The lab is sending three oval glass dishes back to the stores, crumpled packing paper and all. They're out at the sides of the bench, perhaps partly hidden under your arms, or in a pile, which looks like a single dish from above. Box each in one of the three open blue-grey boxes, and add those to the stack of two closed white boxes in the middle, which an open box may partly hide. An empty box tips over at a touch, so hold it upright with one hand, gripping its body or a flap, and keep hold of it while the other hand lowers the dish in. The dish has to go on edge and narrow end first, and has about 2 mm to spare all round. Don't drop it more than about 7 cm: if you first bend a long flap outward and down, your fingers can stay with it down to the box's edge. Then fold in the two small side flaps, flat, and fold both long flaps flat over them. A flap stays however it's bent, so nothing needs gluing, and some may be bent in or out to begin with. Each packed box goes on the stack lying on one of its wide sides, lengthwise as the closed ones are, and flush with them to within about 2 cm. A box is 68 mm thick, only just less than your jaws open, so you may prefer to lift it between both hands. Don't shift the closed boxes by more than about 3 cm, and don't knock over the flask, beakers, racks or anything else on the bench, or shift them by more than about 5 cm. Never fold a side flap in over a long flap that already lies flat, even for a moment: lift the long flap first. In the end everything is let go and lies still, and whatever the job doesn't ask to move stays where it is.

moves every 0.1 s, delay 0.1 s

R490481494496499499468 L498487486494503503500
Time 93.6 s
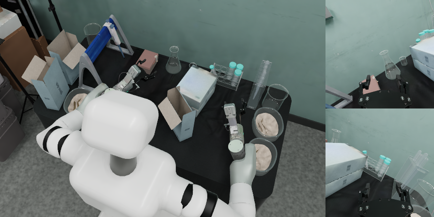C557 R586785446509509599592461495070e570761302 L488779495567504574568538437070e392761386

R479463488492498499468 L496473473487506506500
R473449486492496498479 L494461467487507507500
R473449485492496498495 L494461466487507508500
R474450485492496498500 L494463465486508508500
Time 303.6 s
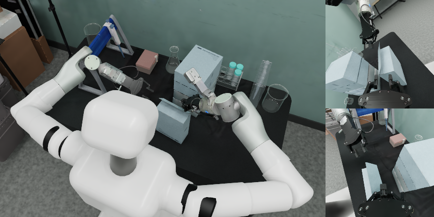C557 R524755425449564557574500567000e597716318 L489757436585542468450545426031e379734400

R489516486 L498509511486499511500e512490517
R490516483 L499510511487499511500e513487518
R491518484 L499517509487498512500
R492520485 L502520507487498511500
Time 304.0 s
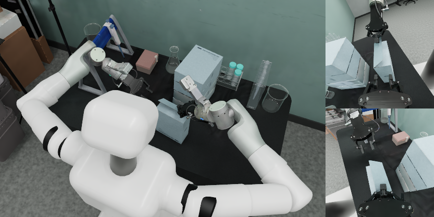C557 R520761420449564557574500567000e597718316 L488763438577549460445520419031e384731407

R496518491 L504527503486499512500
R499515495 L504531503487499512500e519481521
R501509498 L503519503493499508500
R512494494 L503518503494499507500
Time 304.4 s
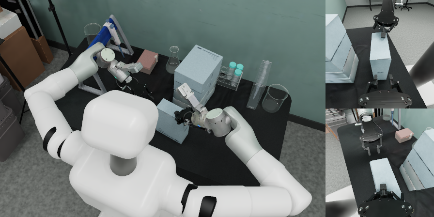C557 R518766417448564556574500568000e597719313 L489775437569552451444496417031e391728413

R522481490500500501500 L505523502492499507500
R525478492 L505526501492499508500
R529487490499499503500 L505525501492499508500
R532495487496496507500 L505527501490499509500
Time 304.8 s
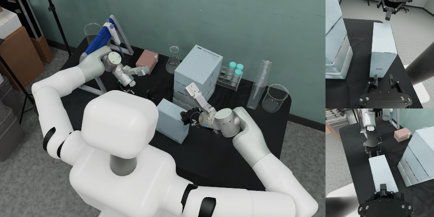C557 R525760412444563553571504570000e598716307 L491785437565552445447479418031e399725417

R535500490496497506500 L503526501492499509500
R530512492496496506500 L500515504498500506500
R526522492495494508500 L501502505e509490505
R522522494495496507500 L501498504
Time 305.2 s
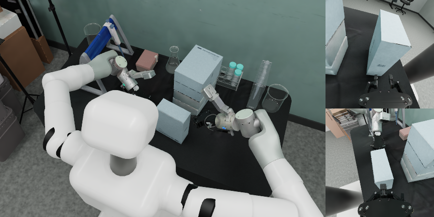C557 R537763408433560544564515575000e598714303 L491792436561552440449468420031e407721421

R511527499496498505500 L501498504
R502533501497496505500 L502498504
R499537500496496506500 L502498504
R500527501497498504500e497516511 L501498503
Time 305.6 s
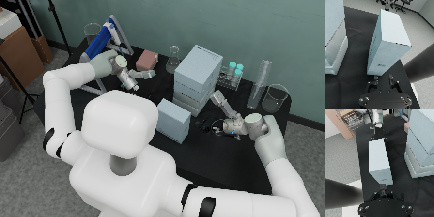C557 R540775408427556538559523578000e597718306 L491792436561553441449469420031e407720422

R499522501498498503500e497515509 L501498502
R498520501498498504500 L501499501e504492502
R499520501498498503500 Le504491503
R499516501498498502500 L498502500
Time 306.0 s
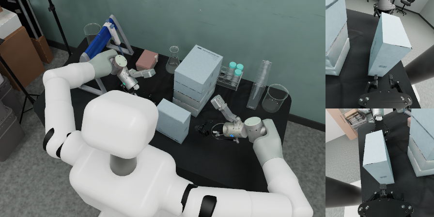C557 R540783409423554534555528579000e596722310 L491792437561553441449469420031e408719422

R499513500
R499511500499499502500
R499509500
R499508500
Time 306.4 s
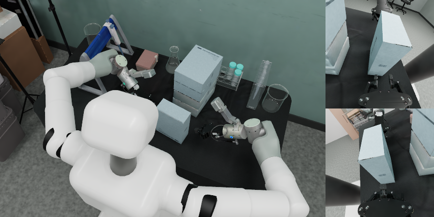C557 R539787409422553532553530579000e596725313 L492792437561553441449469420031e408718422

R499508500499499501500
R500509500
R499506500 Le504493502
R499503499 Le504493502
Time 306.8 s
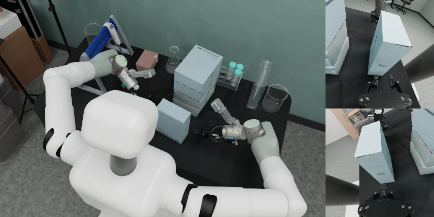C557 R539790409421553531552531579000e595726314 L492791437562552441449469420031e409717423

L498501500
hold
hold
hold
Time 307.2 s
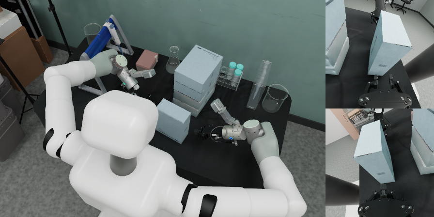C557 R539790409421553531552531579000e595726314 L492791437561553441449470420031e409716423

hold
hold
hold
hold
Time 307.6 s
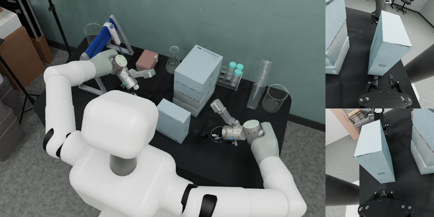C557 R539790409421553531552531579000e595726315 L491791437561553441449469420031e410716423

R493505505 L509504494
R487508509 L516507489
R488506506 L513505489
R490505505 L509504490
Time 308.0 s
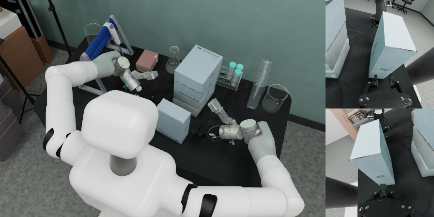C557 R535792411421552531552531580000e594728317 L496793434561553441449470419031e411716423

R491506507 L509503492
R490505505 L508502492
R492503504 L507502494
R494501504 L508501494
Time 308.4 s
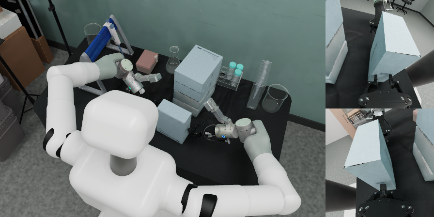C557 R533794413421553531552531579000e593729319 L499794433561553442450470419031e412716423

R494500504 L508501493
R494499503 L508500493
R491498505 L508499493e506495502
R489498506 L507499493e506495502
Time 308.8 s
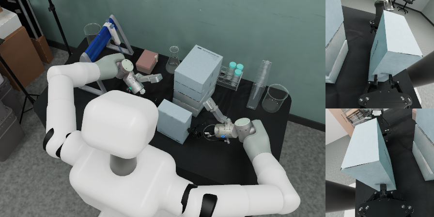C557 R533795414422554531553532579000e593730320 L499794433562554442451469419031e412716423

R487498507 L507499493
R486497505 L507499493
R487496504 L508499492
R487496504501498502500 L508499492
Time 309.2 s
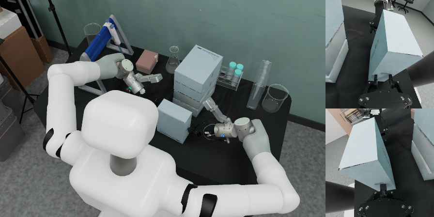C557 R533795414422554532554532578000e593730320 L499794433561554443451470419031e412715424

R487496504501498502500 L508499492
R487496504 L508499492
R487496503 L508498492
R487496503 L508498492
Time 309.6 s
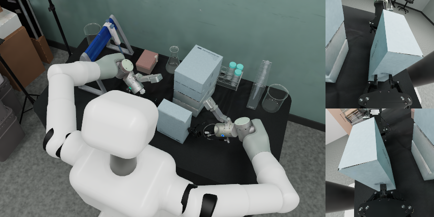C557 R533795415422554531553532578000e593729320 L499794433561554443451470418031e412714424

R487496503 L508499492
R487496503 L508499492
R487496503 L508498492
R487496503 L508498492
R487496503 L508499492
R487496503 L508499492
R487487503 L508489492
R487477503502499501500 L508480492
R487465503506498499500 L508468492503501495500
R488454504511497498500 L510458492507501492500
R488445504516497495500 L510450492511502489500
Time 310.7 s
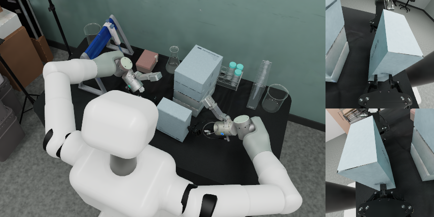C557 R533788415425557534555526579000e595726317 L498787433563557447451475416031e406709422

R488440503518497493500 L510445492514503487500
R488438501519497492500 L510442491515503486500
R488439501519497492500 L511441491516503486500
R487439500519497492500 L511441490516503486500
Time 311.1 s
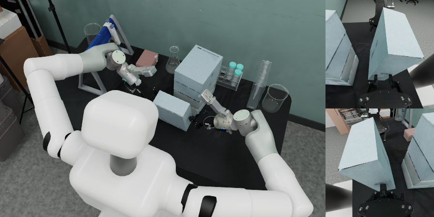C557 R533769416433558547557499582000e597719309 L498769434570559460449501414031e394700417

R487440500519496491500 L510441489516504485500
R486442499519496491500 L510443488516504485500
R486445499519496491500 L510445488516504486500
R487451499519496491500 L510451488516504487500e481502486
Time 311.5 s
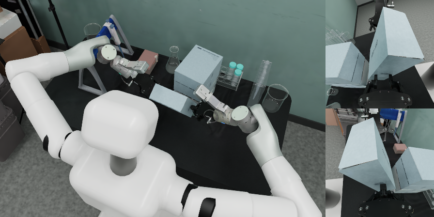C557 R534747417443554562554468578000e598713302 L499749436580555476452533419031e382697410

R487456499519496491500 L511455488516504487500e484504488
R488463499518496491500 L511462488515505486500
R487468500518495491500 L511468488516505486500
R488473501518495491500e499502494 L511473489516505487500
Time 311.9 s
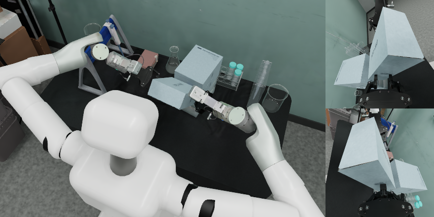C557 R535736419450548572547445569000e598711298 L500738438587548487458556428031e377697406

R488475501518496491500 L511475489516505488500
R488479502517496492500 L512478490515505489500
R489481503516496491500 L512480490515505489500
R493484508515496492500 L515484495514505489500
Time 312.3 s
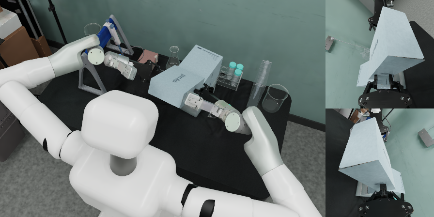C557 R537728423457536583534422552000e598711296 L503730442593536498469579447031e375698404

R496487513513495494500 L518487500512506490500
R501491520511496495500 L523491508510506492500
R504493526510497496500 L526494514509505494500
R497495517506496498500 L519496504505504496500
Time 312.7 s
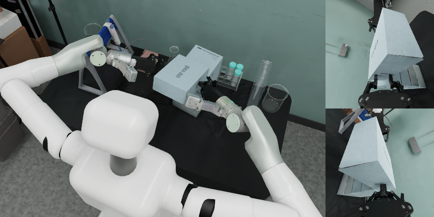C557 R542727431459528587526413541000e598713300 L508728451596527502476588459031e379699408

R497497518505496499500 L519497505503504497500
R501496524506496498500 L523498512504505496500
R502496524506497499500 L524498512504504496500e523508517
R502497525506497499500 L524498513504504496500e524510516
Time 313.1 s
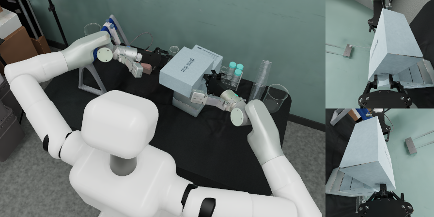C557 R547727439459525588523410537000e598715306 L513729459597525503478591464031e386700413

R504496528506497498500 L526498516505504496500
R503497526505497498500 L524499514504504496500
R502496526506497499500 L524499515504503496500
R503497528506496499500 L525500517504503496500
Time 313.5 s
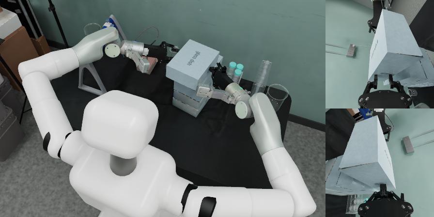C557 R554729450460521589519407531000e597718313 L520730470598520503482594470031e395703418

R500497522504497499500 L522499511503503497500
R498497519503497500500 L520500508501503498500
R497496517503497500500e495509518 L519499507501504498500
R497497516502497501500e495508517 L518499505501503498500
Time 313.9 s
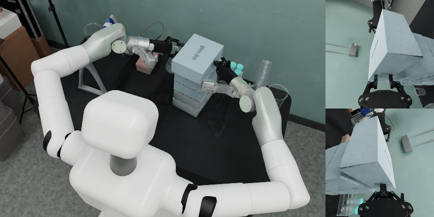C557 R560730460460520590517405528000e596720321 L525732479598519504483595474031e404705422

R493496510502497502500 L515498500500503499500
R492496508502497501500 L513499498500503499500
R491495508502497500500 L513498498500503498500e513508503
R491495508501497501500 L513498497500503498500
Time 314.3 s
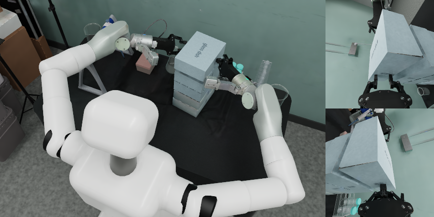C557 R562731463460519590517405528000e595721324 L527733483598518504483595474031e410706424

R491495507501497501500 L512498496499503499500
R491495506502497501500 L512498496499503499500
R491495506502497501500 L512498496500503498500
R491495506501497501500 L512498496500503498500
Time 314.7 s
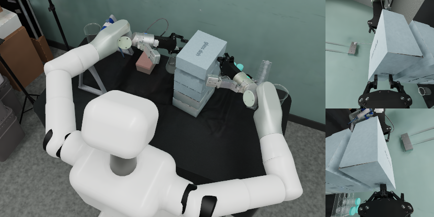C557 R563732465460519590517405528000e594722326 L529734485598518504483595474031e413708424

R489494504 L510497494500503499500
R488493502 L509496491
R487493501502498501500 L508495490500503499500
R487492501502498501500 L508495490500503499500
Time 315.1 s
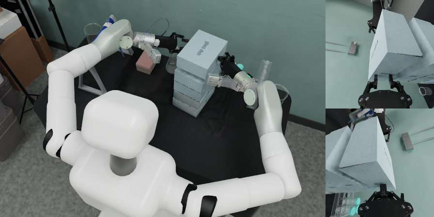C557 R564733466460519590517406528000e594722328 L529734486598519504483595474031e414708425

R487493500502497500500 L508495490500503499500
R487493500502497500500 L508496490500503498500
R487492500502497501500 L508496490500503498500
R487493500501497501500 L508496490499503499500
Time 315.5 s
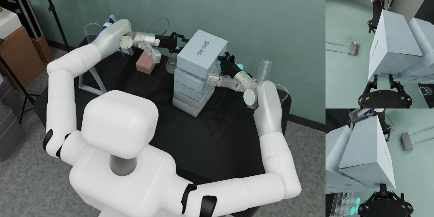C557 R564733466460519590517405528000e594722328 L529734486598518504483595474031e414708425

R487493500501497501500 L508496490499503499500
R487492500502497501500 L509495490500503499500
R487492500502497501500 L509495490500503498500
R487492500502497501500 L508495490500503498500
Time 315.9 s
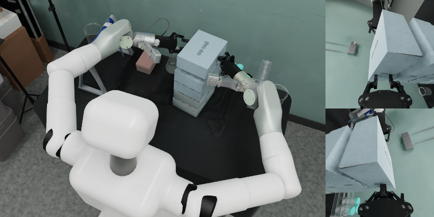C557 R564733466460519590517405528000e594722328 L529734486598519504483595474031e414708425

R487493500502497501500 L508495490500503499500
R487493500502497501500 L508495490500503499500
R487493500502497501500 L508495490500503499500
R487493500501497501500 L508496490500503499500
R487493500501497501500 L508495490500503499500
R487493500502497501500 L509495490500503498500
R487492500502497501500 L509495490500503498500
